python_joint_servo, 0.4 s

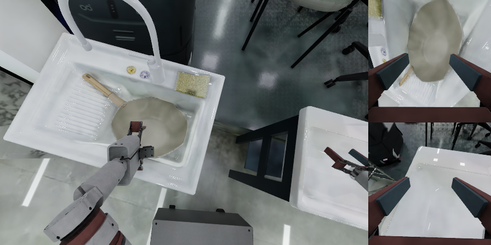R joints 110 -79 -88 -77 15 52 -6, 694 -385 216, 71 1 -70, 1 -100 -1, 78. L joints -115 -73 142 -90 -12 80 36, 672 284 231, 38 2 -93, -92 -5 -38, 78. Torso joints 644. Base. Camera 627 161 714, 23 -1 -97, 8 -100 3
right.servo_j([1.916, -1.377, -1.535, -1.342, 0.259, 0.907, -0.106])
right.gripper.move(0.078)
left.servo_j([-2.004, -1.273, 2.484, -1.577, -0.208, 1.388, 0.630])
left.gripper.move(0.078)
torso.move(0.644)
base.move(0.000, 0.000, 0.000)

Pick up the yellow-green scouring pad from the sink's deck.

base.move(0.019, 0.005, -0.022)
